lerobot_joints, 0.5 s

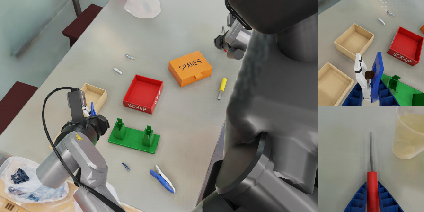R joints -14 -82 74 -104 1 65 61, 190 -578 12, 29 -64 -71, -91 -41 0, 16. L joints -33 29 -20 -88 -109 -61 -56, 458 25 145, 31 -72 -62, -84 -51 17, 19. Camera 85 414 937, 22 -53 -82, -92 -38 0
{"right_j1.pos": -13.8, "right_j2.pos": -82.0, "right_j3.pos": 73.9, "right_j4.pos": -103.9, "right_j5.pos": 0.7, "right_j6.pos": 64.9, "right_j7.pos": 60.6, "right_grip.pos": 16, "left_j1.pos": -32.8, "left_j2.pos": 29.0, "left_j3.pos": -20.2, "left_j4.pos": -88.0, "left_j5.pos": -109.0, "left_j6.pos": -60.7, "left_j7.pos": -56.2, "left_grip.pos": 19}

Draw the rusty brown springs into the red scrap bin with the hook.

{"right_j1.pos": -13.8, "right_j2.pos": -88.5, "right_j3.pos": 73.4, "right_j4.pos": -111.9, "right_j5.pos": -1.0, "right_j6.pos": 65.7, "right_j7.pos": 60.9, "right_grip.pos": 0, "left_j1.pos": -31.1, "left_j2.pos": 31.3, "left_j3.pos": -20.6, "left_j4.pos": -101.6, "left_j5.pos": -115.5, "left_j6.pos": -59.6, "left_j7.pos": -58.3, "left_grip.pos": 0}
